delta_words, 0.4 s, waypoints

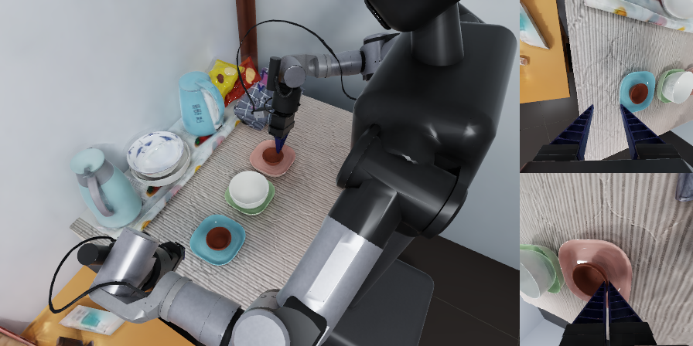R 62 858 743, -17 94 -29, 49 34 81, 6. L -214 784 291, 2 93 38, 48 -34 81, 52. Camera 894, 0 80 60, 100 0 0

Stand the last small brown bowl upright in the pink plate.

R left 1 down 6 away 1 tipaway 0 open 21 L right 3 near 1 tipaway 0 close 1
